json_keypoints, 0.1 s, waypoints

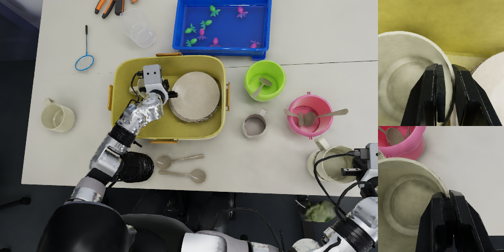R 178 -478 150, 55 1 -84, 2 -100 0, 7. L 425 32 74, 69 1 -72, 4 -100 2, 10. Camera 149 -200 874, 16 18 -97, 1 -98 -18
{"right": {"points": [112.4, -479.7, 250.3, 177.8, -464.8, 149.9, 178.3, -492.0, 149.8]}, "left": {"points": [342.2, 29.8, 160.5, 425.7, 16.8, 74.1, 424.6, 46.3, 73.6]}}

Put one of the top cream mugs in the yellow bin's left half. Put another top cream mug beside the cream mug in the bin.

{"right": {"points": [112.8, -479.9, 250.7, 177.9, -468.6, 150.0, 178.5, -488.6, 150.2]}, "left": {"points": [341.4, 24.0, 153.2, 426.2, 15.8, 68.1, 425.9, 35.8, 68.2]}}
